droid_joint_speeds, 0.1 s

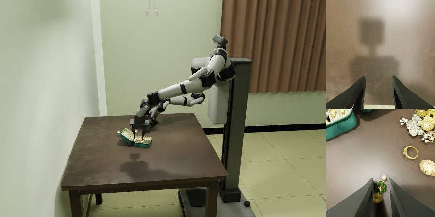R joints 9 17 -23 -121 -9 55 -30, 465 -6 16, 48 54 -69, 69 -71 -8, 20. L joints -60 53 -62 -74 -6 7 -66, 513 338 134, 7 -3 -100, -100 3 -7, 34. Camera 531 1799 831, -10 -93 -34, -99 10 0

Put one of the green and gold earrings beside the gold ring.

[0.01, 0.01, 0.01, 0.01, 0.04, -0.03, -0.07, 0.92, 0.00, 0.00, 0.00, 0.00, 0.00, 0.00, 0.00, 0.61]
